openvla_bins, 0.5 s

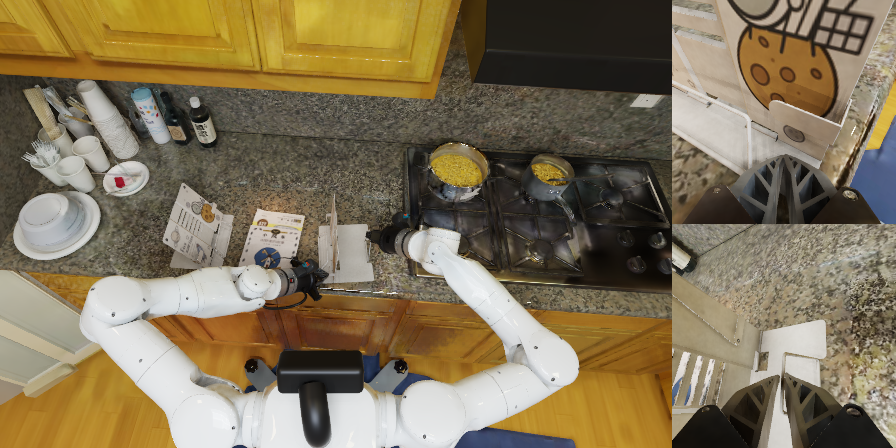R 105 33 1206, -48 -10 87, 85 19 49, 3. L -34 157 1240, 64 0 76, 51 74 -44, 0. Camera 1146, 1 -53 -85

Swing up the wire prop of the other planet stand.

83 140 143 124 74 163 0 128 128 128 128 128 128 0
